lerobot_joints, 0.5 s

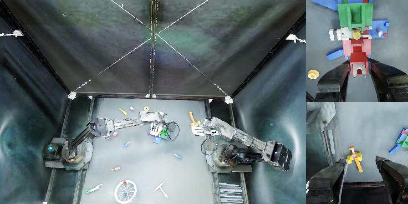R joints -30 -32 35 1 86 -119, 98 -301 213, 0 0 -100, 0 100 0, 45. L joints 18 39 -32 1 81 32, 165 -35 99, 2 -1 -100, -96 28 -2, 25. Camera -202 5 1269, 43 -2 -90, 2 -100 3
{"right_j1.pos": -29.7, "right_j2.pos": -31.8, "right_j3.pos": 35.1, "right_j4.pos": 0.7, "right_j5.pos": 86.0, "right_j6.pos": -118.6, "right_grip.pos": 75, "left_j1.pos": 17.6, "left_j2.pos": 38.7, "left_j3.pos": -32.1, "left_j4.pos": 0.7, "left_j5.pos": 81.1, "left_j6.pos": 32.2, "left_grip.pos": 41}

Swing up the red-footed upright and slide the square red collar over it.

{"right_j1.pos": -29.7, "right_j2.pos": -31.8, "right_j3.pos": 35.1, "right_j4.pos": 0.7, "right_j5.pos": 86.0, "right_j6.pos": -118.6, "right_grip.pos": 77, "left_j1.pos": 17.5, "left_j2.pos": 39.3, "left_j3.pos": -32.0, "left_j4.pos": 0.7, "left_j5.pos": 80.7, "left_j6.pos": 32.2, "left_grip.pos": 0}
